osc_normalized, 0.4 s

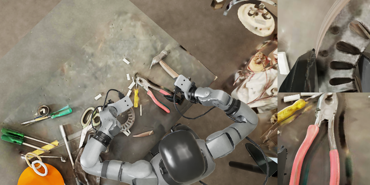R 270 -99 111, 56 56 -61, 61 -78 -16, 79. L 294 150 59, 27 -17 -95, -96 -13 -25, 30. Camera 104 112 1385, 15 -6 -99, -38 -92 0

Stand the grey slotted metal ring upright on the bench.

[-0.114, 0.331, 0.035, 0.347, 0.063, 0.275, -0.99, -0.057, 0.018, 0.185, -0.146, -0.403, 0.006, 1.00]
